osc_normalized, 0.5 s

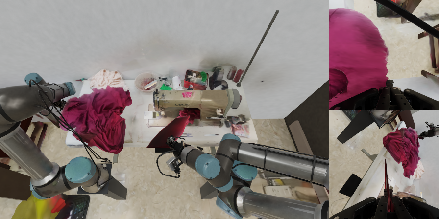R 119 -31 221, 55 43 -71, 56 44 70, 3. L 456 682 19, 3 -1 -100, 13 99 -1, 0. Camera -200 -9 1072, 52 0 -86, -1 -100 0

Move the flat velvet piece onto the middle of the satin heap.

[0.000, 0.000, 0.000, 0.000, 0.000, 0.000, 1.00, -0.117, -0.163, 0.005, 0.000, 0.000, 0.000, 1.00]
